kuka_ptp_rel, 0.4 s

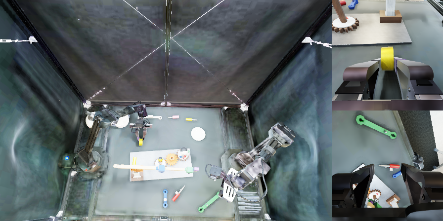R joints 41 -31 20 -1 82 71, -173 -273 276, -20 23 -95, -84 46 29, 44. L joints 49 40 2 -37 101 147, 154 164 34, -88 1 -47, 0 100 3, 17. Camera -232 12 1256, 45 -1 -90, 1 -100 2

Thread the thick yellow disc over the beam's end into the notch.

R: GRIP(44.2)
L: PTP_REL {A1 0.15, A2 -0.38, A3 0.36, A4 0.01, A5 0.01, A6 0.00}
L: GRIP(54.1)
